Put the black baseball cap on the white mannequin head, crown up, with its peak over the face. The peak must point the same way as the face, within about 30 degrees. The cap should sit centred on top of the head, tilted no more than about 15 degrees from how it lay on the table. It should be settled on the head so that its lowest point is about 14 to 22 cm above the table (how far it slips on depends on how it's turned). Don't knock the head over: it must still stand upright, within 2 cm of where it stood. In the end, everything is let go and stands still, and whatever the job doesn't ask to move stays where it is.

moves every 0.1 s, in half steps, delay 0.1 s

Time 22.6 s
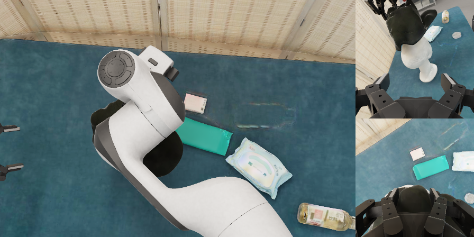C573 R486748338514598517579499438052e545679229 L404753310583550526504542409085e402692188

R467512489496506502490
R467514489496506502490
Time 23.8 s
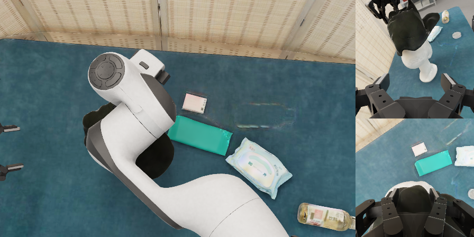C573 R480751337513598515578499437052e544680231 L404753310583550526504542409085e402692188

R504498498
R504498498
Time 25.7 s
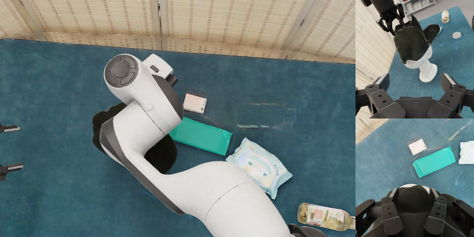C573 R484767340513599512573499432052e543681236 L404753310583550526504542409085e402692188

R505526494506514502490
R503524494506512500490
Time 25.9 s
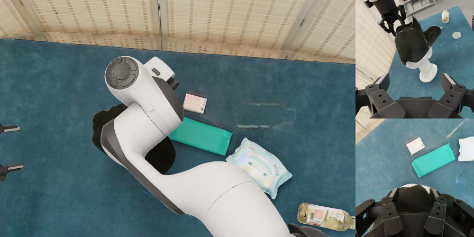C573 R485769340513599511571499429052e543681236 L404753310583550526504542409085e402692188

R503522494506510500490
R503524494506510500490
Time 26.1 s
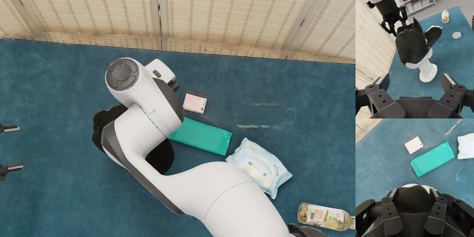C573 R485770339513599511568499427052e543681236 L404753310583550526504542409085e402692188

R504526496506508500490
R504528496506506500490
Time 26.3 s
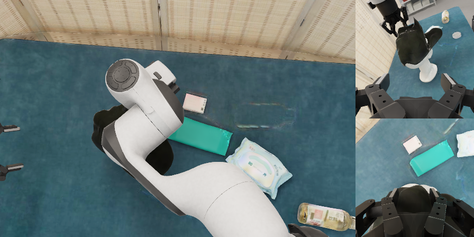C573 R485771338513599510566499425052e543681236 L404753310583550526504542409085e402692188

R502522498506504500490
R502518500506502500490
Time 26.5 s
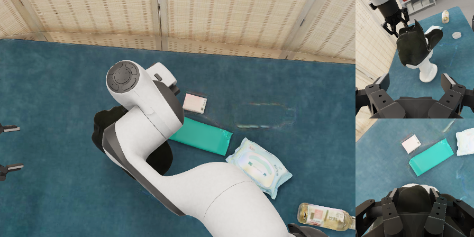C573 R485772338513599510565499424052e543681236 L404753310583550526504542409085e402692188

R502514502506500500490
R502512502506500500490
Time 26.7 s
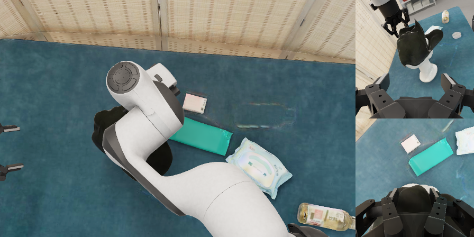C573 R485772338513599510564499423052e543681236 L404753310583550526504542409085e402692188

R502512502506498500490
R502512502506498500490
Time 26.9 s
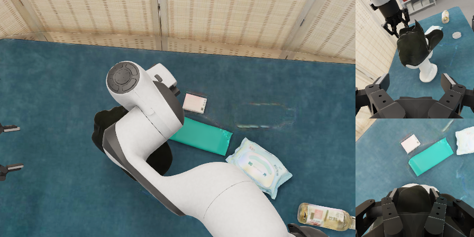C573 R485773338513599510564499423052e543681236 L404753310583550526504542409085e402692188

R502510502506498500490
R502508500
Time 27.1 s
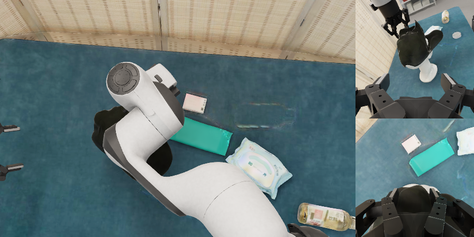C573 R485773338513598511564500423052e543681236 L404753310583550526504542409085e402692188

R502508498
R502506498
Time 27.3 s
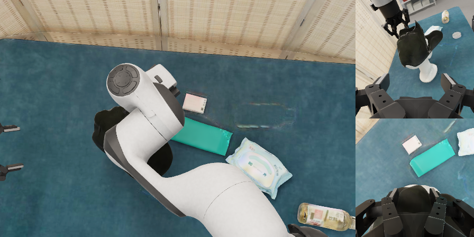C573 R485773338513598512564500424052e543681236 L404753310583550526504542409085e402692188

R502506498
R502506498
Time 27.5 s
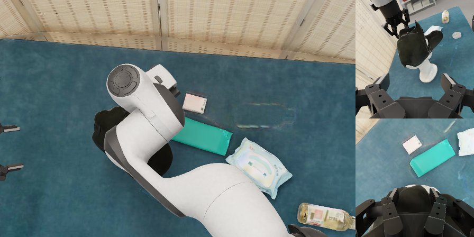C573 R485773338513598512564501424052e543681235 L404753310583550526504542409085e402692188

R502506498
R502506498
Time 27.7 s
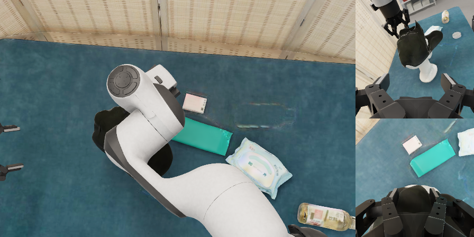C573 R485773338513598512564501424052e543681235 L404753310583550526504542409085e402692188

R502506498
R500506498
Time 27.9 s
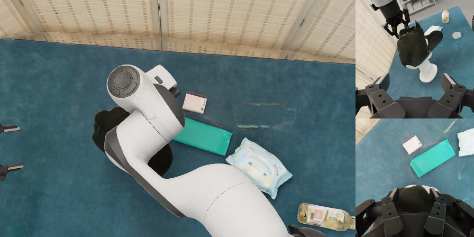C573 R485773338513598512564501424052e543681235 L404753310583550526504542409085e402692188

R500506498500500498514
R500506498500500498507
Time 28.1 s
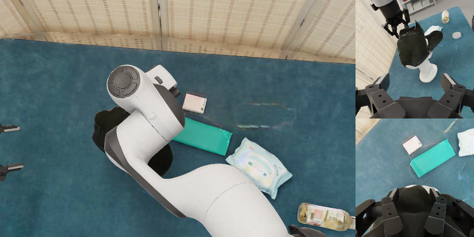C573 R485773338513598512564501424052e543681235 L404753310583550526504542409085e402692188

R500506498500500500507
hold
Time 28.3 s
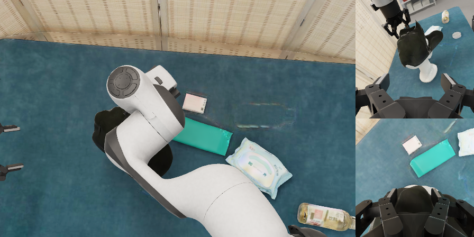C573 R485774338514598512564501423059e543681235 L404753310583550526504542409085e402692188

hold
hold
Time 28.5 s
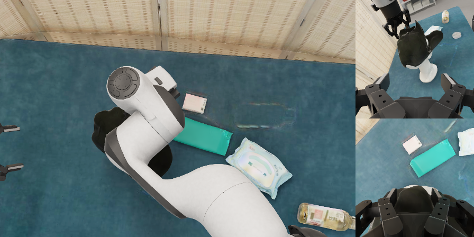C573 R485774338513598513564501423059e543681235 L404753310583550526504542409085e402692188

hold
hold
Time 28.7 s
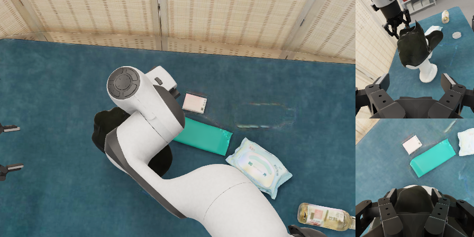C573 R485774338513598513564501423059e543681235 L404753310583550526504542409085e402692188

hold
hold
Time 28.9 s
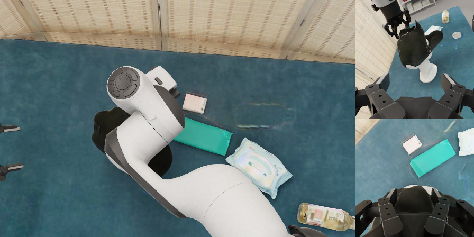C573 R485774338513598513564501423059e543681235 L404753310583550526504542409085e402692188

hold
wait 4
R500500500500500500526
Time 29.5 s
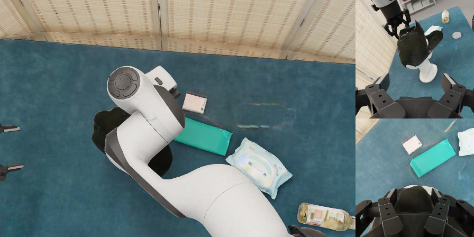C573 R485774338513598513564501423059e543681235 L404753310583550526504542409085e402692188

R500500500500500500526
R500498502500500500523
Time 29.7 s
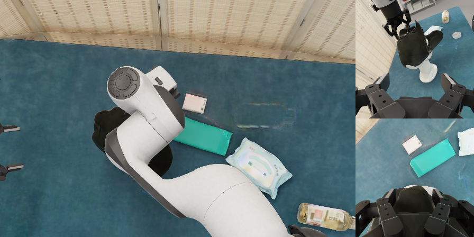C573 R485775338514598512564501424071e543681235 L404753310583550526504542409085e402692188

R500496504500500500514
R500494506
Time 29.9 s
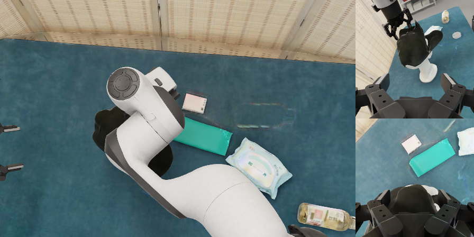C573 R485775338514598512565500424083e543681235 L404753310583550526504542409085e402692188

R500494506
R500494506
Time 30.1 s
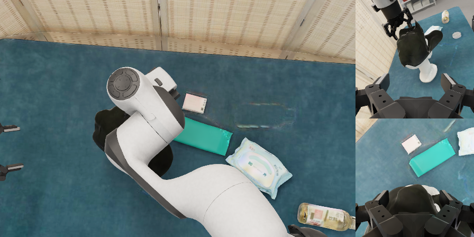C573 R485775338514598512564501424085e543681235 L404753310583550526504542409085e402692188

R500494504
R500494504
R500496502
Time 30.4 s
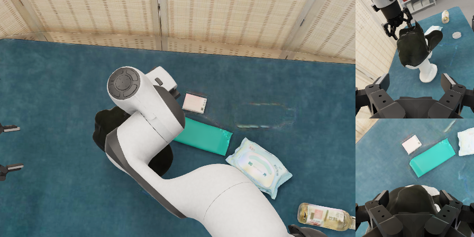C573 R485774338513598512564501423085e543681235 L404753310583550526504542409085e402692188

hold
hold
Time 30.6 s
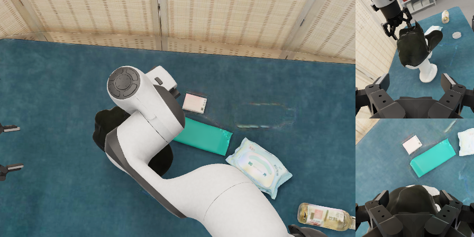C573 R485774338513598513564501423085e543681235 L404753310583550526504542409085e402692188

R498478496
R495454492
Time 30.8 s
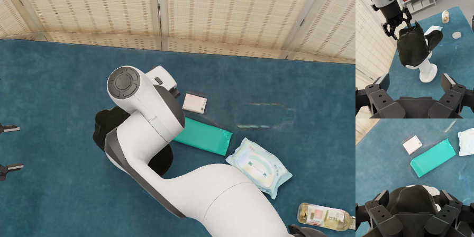C573 R485774338513598513564501423085e543681235 L404753310583550526504542409085e402692188

R491412487498500502500
R486376479496500504500
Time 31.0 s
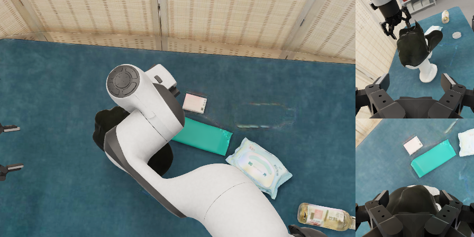C573 R485771339513598513564502423085e544681235 L404753310583550526504542409085e402692188

R482350471493500509500
R479338466491498513500
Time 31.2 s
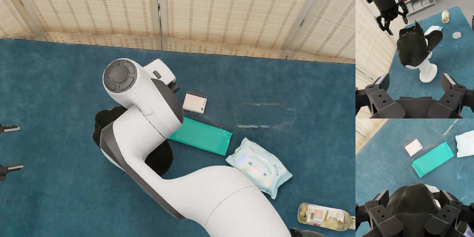C573 R484760339513598513563502422085e544680233 L404753310583550526504542409085e402692188

R484386471491496511500
R488436477493496507500
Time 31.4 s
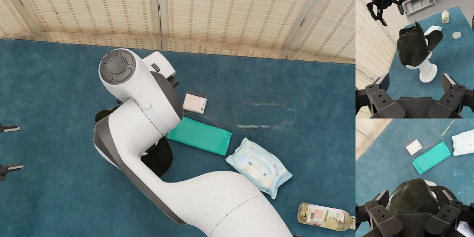C573 R483748337510599513563504422085e545680230 L404753310583550526504542409085e402692188

R493482483492496503500
R495506484492496503500
